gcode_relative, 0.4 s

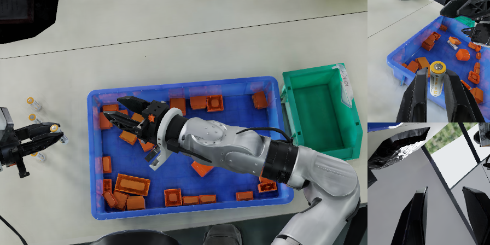R 312 48 176, 48 84 -25, -68 54 49, 34. L 287 157 155, 32 -90 -30, -87 -40 29, 13. Camera 75 -42 932, 26 -2 -97, -9 -100 0

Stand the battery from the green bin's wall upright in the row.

T1 G91 G1 X7.9 Y-12.9 Z2.7 A4.6 B7.4 C-6.6 S34.5
T2 G91 G1 X-27.9 Y36.4 Z-29.5 A4.3 B-6.6 C5.4 S0.0
